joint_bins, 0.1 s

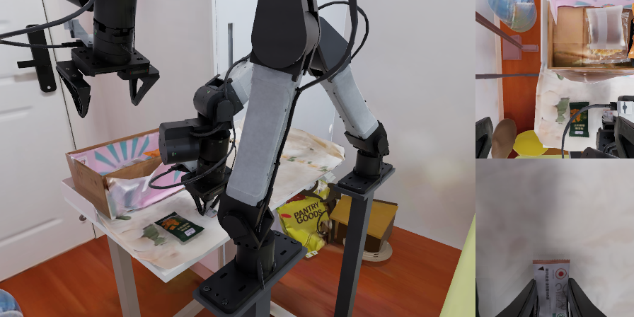R joints 69 129 98 -57 14 68, 193 164 16, 25 -5 -97, 1 -100 5, 25. L joints 20 78 89 -80 7 17, 269 307 260, 38 1 -92, 2 -100 -1, 98. Camera -276 573 401, 62 -68 -40, -74 -67 -1

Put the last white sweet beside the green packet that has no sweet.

128 128 128 128 128 128 50 128 128 128 128 128 128 255
